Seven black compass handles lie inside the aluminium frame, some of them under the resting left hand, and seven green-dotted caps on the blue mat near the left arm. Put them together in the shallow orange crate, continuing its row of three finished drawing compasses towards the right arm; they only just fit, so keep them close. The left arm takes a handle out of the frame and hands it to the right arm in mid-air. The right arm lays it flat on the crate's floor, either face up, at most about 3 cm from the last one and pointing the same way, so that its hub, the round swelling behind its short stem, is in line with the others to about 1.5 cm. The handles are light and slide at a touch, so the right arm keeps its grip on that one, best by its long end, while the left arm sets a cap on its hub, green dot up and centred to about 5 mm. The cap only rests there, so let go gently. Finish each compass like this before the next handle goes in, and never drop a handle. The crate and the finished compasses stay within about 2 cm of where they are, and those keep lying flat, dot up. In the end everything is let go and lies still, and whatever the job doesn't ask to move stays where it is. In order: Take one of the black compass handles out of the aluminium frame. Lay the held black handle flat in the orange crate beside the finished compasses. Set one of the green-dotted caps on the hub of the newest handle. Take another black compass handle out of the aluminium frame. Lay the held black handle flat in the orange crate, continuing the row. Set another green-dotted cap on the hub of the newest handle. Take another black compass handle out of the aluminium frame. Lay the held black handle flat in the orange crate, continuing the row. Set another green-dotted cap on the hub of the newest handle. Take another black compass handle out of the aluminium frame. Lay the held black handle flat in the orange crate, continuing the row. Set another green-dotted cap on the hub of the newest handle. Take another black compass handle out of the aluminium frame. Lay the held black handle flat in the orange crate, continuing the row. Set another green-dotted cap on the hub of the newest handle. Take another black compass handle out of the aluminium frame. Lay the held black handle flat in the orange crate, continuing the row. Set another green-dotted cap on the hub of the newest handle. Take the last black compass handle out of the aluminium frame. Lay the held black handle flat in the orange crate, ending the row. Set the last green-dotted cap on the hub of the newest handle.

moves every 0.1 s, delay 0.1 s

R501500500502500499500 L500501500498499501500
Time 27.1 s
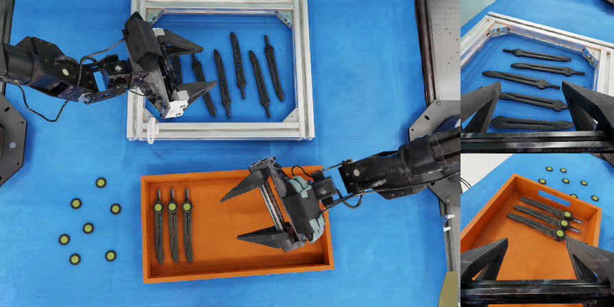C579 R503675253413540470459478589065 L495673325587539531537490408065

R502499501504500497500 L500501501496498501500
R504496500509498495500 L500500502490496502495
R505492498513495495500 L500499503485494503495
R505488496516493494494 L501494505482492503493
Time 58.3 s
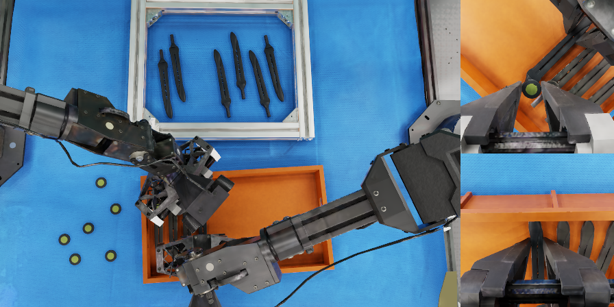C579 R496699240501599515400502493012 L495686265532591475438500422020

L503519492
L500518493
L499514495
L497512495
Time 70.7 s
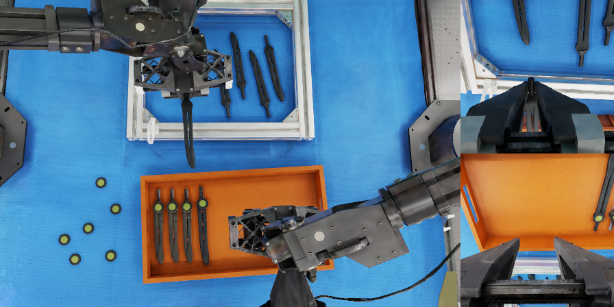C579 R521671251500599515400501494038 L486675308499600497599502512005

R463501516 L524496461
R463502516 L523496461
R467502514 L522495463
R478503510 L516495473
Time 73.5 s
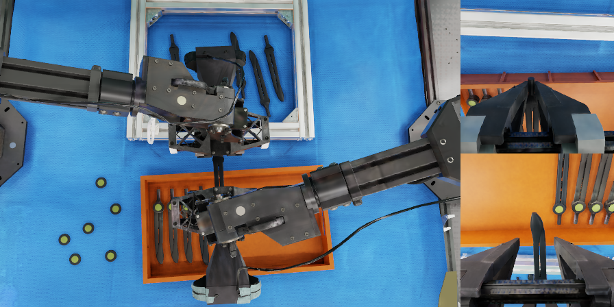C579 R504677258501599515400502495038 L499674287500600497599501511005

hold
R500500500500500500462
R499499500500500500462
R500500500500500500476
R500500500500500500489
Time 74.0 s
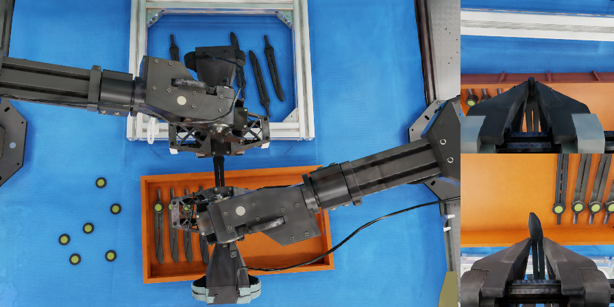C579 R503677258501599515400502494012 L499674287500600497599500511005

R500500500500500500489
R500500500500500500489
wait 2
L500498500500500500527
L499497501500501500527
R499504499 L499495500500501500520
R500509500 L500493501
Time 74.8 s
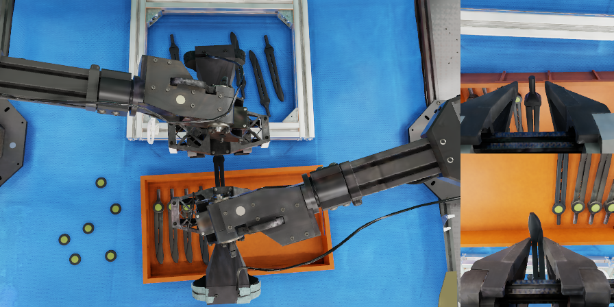C579 R503677258501599515400502494012 L498673287500600497599500511030

R500515499 L498492500501503500500
R501518500 L495493500501505500500
R501514500 L489496500502512500500
R501508499 L482500500503517501500
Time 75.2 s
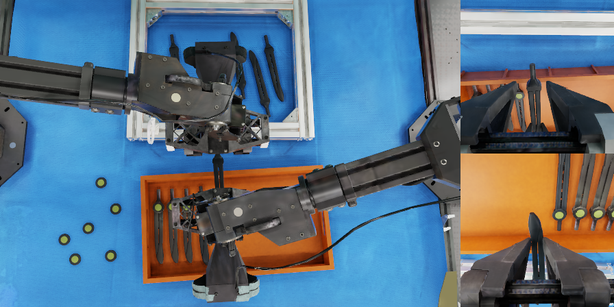C579 R503682258501599515400502494012 L497669288501600498600499504031

R501503496 L477504500505520501500
R500502493 L475505499505521501500
R500501484 L476505499505522500500
R499499476 L475506498505522500500
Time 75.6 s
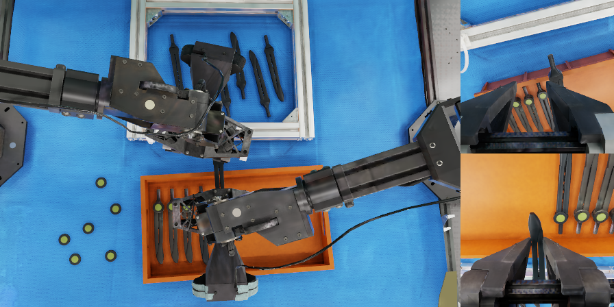C579 R503683258502599515400503495012 L491669287501600503598499481031

R499498467499498501490 L476506497505522500500
R498498464 L475507496504523500500
R498503467 L475507496504522499500
R498507469 L475508495504522499500
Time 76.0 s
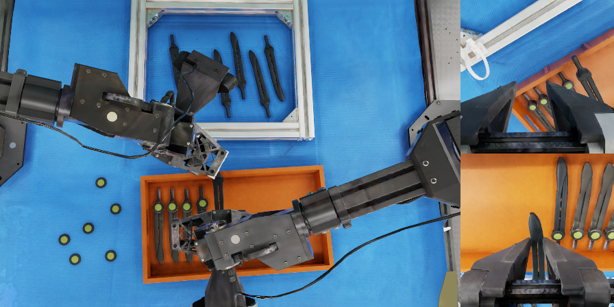C579 R503684249502599515400503494012 L484668286505600507589499454031

R498512476499499501490 L475507495505522499500
R499516482 L476508495505523499500
R499517488 L475509496504522499500
R499515492 L475509496504522499500
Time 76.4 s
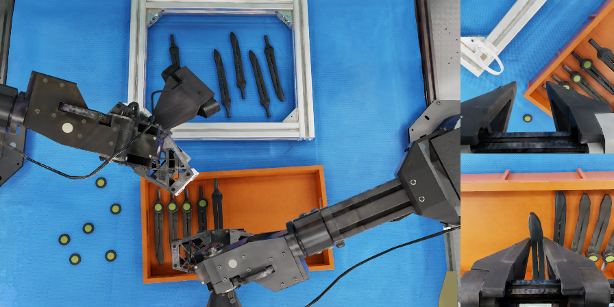C579 R503690242502599515400503493012 L476668284512599510569498428031

R501512494 L475510496504522499500
R501509495 L475509496503522499500
R502505495 L476509495503523498500
R502502496 L476510496503522498500
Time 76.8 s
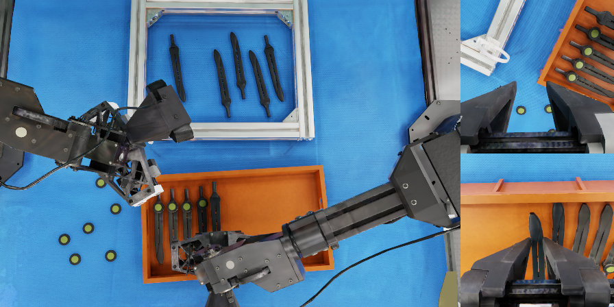C579 R502694242501599515400502493012 L469667282520598509546498411031

R502500496 L476510494502522498500
R502500496 L475512495502522499500
R502499495 L475518495502522499500
R502499495 L475524494501522499500
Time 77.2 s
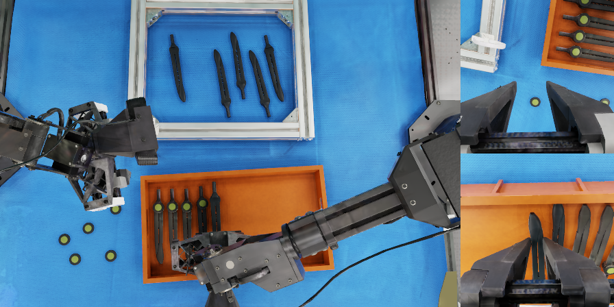C579 R502694242501599515400502493012 L462668279527596505519499402031

R502500496 L475533494501522499500
R501499497 L475538493501522499500
L475541494500521499500
L477538494500519499500
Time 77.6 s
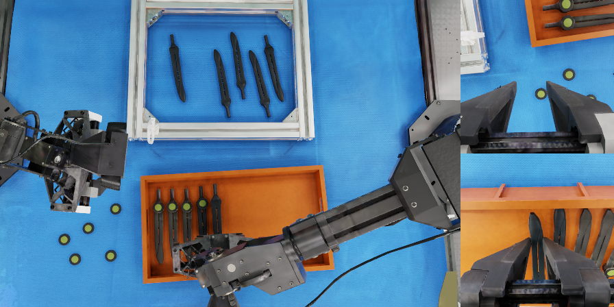C579 R503694241501599515400502493012 L456675277532595498494500400031

L482531497500513500500
L485528499500509502500
L486526499500507502500
L486526500500506503500
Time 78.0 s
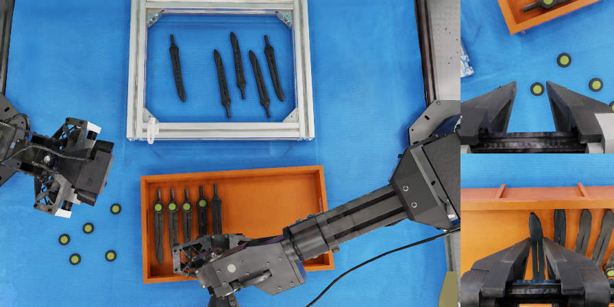C579 R503694241501599515400502493012 L451682274535593491475500403031

L487525501500505503500
L489523502500503504500
L491519503501501504500
L492518504501499504500
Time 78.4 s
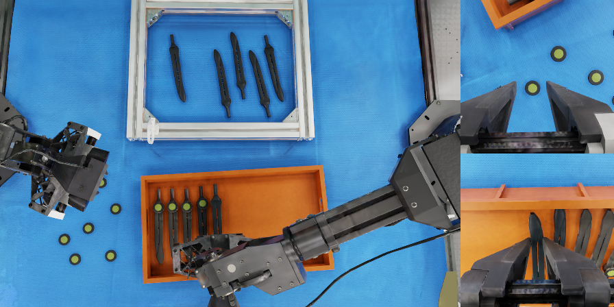C579 R503694241501599515400502493012 L450686273536593488468500405031

L492520504501499505500
L492521504501499505500
L492521504501499505500
L492518504501499504500
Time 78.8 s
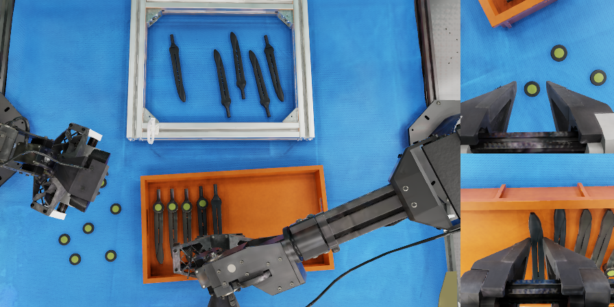C579 R503694241501599515400502493012 L449688273536593488467500406031

L492516504501499505500
L491514504501499505500
L492513504501499505500
L492513504501499505500
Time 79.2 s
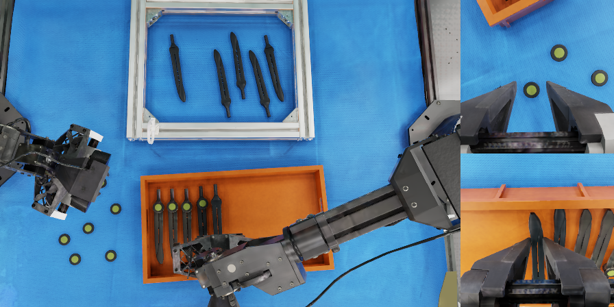C579 R503694241501599515400502493012 L449689273536592488467500406031

L493513504501499504500
L494509504501499503500
L497505503
L498503502
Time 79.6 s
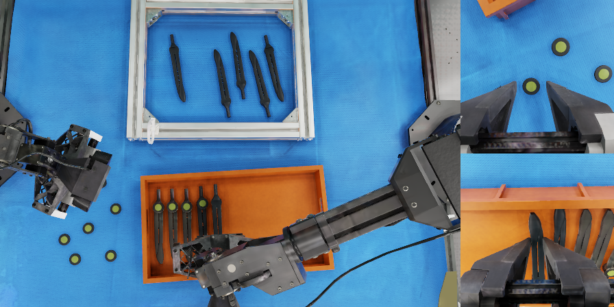C579 R503694241501599515400502493012 L448692274533594489468500405031

L498502501
hold
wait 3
R501502500500499500504 L500505500
R501504500 L500509501
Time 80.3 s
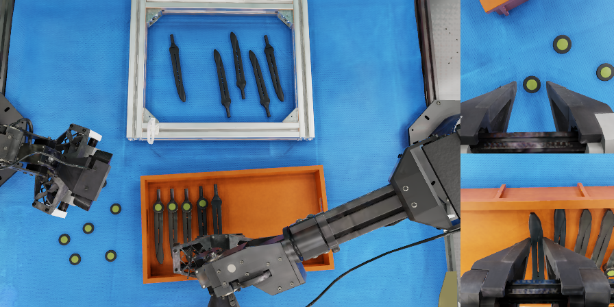C579 R503694241501599515400502493012 L447693274532594489468500405031

R501506500 L500509501
R502509499 L501506500
R503511500 L501504500
R504513501 L501502500
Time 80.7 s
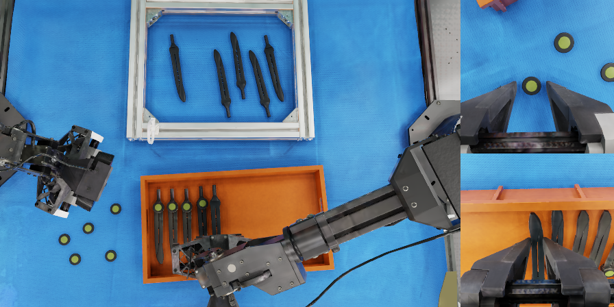C579 R502695240500599514400501493012 L447696274532594489468500405031

R504513501 L501501500
R504513501 L500501500
R503512501 L500502500
R503511501 L500502500
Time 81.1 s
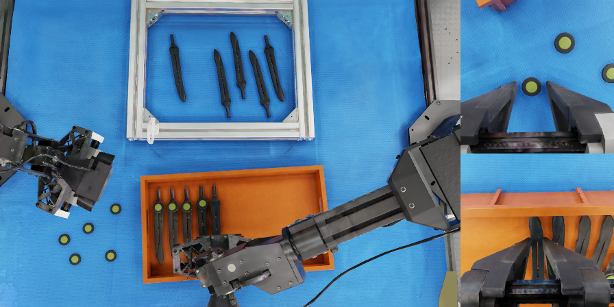C579 R502697240500599514400501493012 L447696274532594489468500405031

R504510501
R504508501 L500502500
R504508501 L499503500
R504507501 L499502500
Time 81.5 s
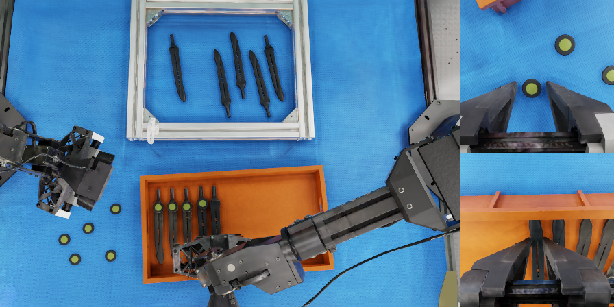C579 R502698240500599514400501493012 L448696274533594489468500405031

R504507501 L499502500500500501494
R504506501 L498502501500500501494
R503505501 L498502501500501500487
R502503501 L498502501500500500487
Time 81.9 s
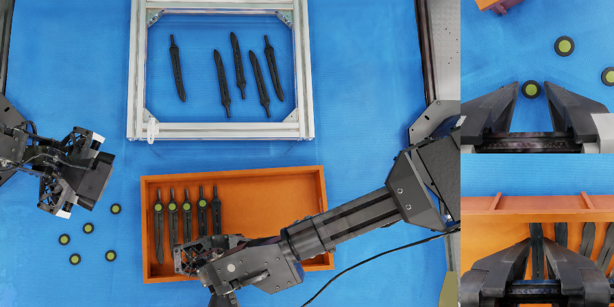C579 R503699240500599515400501492012 L448696274533594488468500405024

R501502500 L498502502501500501488
R501502500 L498502502501500501489
R501502500 L498502501501500501494
R501502500 L498502501500500501494
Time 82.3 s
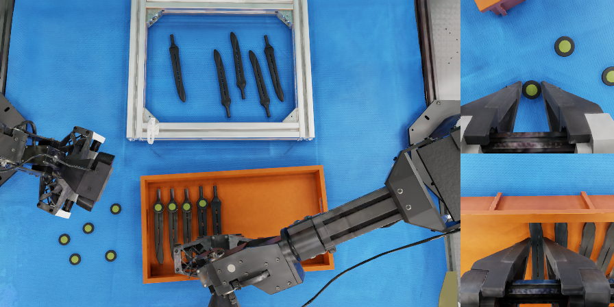C579 R503699240500599515400501492012 L448696274534593489468500405020

R501502501 L498494501500500501494
R501502501 L498486501500500501504
R501502501 L502472500
R502502500 L508462499
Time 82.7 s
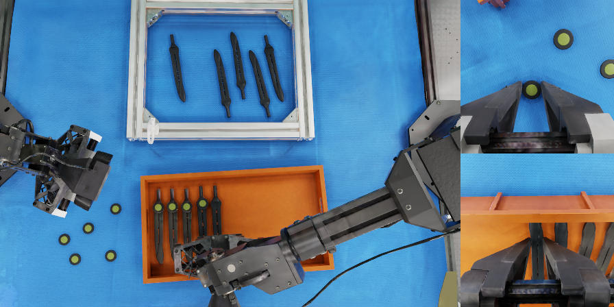C579 R503699240500599515400501492012 L446693274531595489467500406020

R501502501 L510466498499501498500
R501502501 L519474497499506497500
R501502501 L530479495499511496500
R502502500 L540484494498515495500
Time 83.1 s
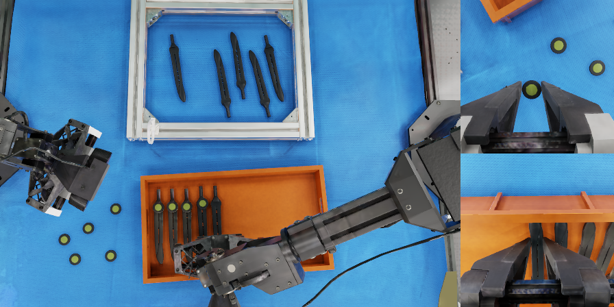C579 R503699240500599515400501492012 L451684274531594487459501409020

R501502501 L544490493496518495500
R501502501 L546494493496516496500
R501502501 L547494493496512497500
R501502500 L546494492497507497500
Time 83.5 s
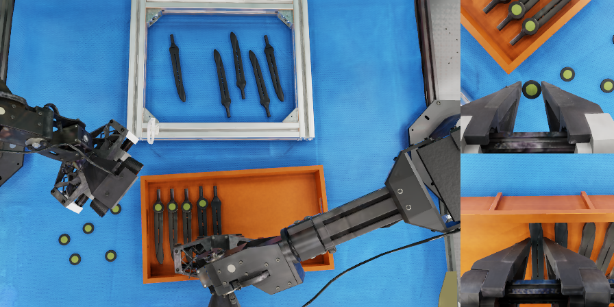C579 R503699240500599515400501492012 L465683271530593478440500420020

R501502501 L547493492498503497500
R501502501 L547494493
R501502501 L547493493
R501502501 L545494493
